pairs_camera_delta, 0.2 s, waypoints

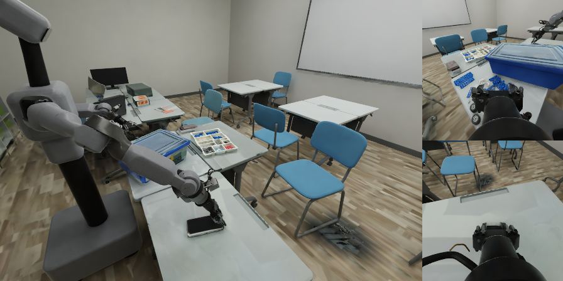R 56 368 863, 49 71 51, 23 46 -86, 51. L -560 -58 1429, 79 59 16, -21 52 -83, 88. Camera 754, 0 -88 -48

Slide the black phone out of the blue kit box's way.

R: position x=-21 y=+1 z=+1 rotation rx=+0.5 ry=-1.6 rz=-0.3 grip=-1 | L: position x=+45 y=+27 z=-9 rotation rx=+3.0 ry=+10.0 rz=+6.6
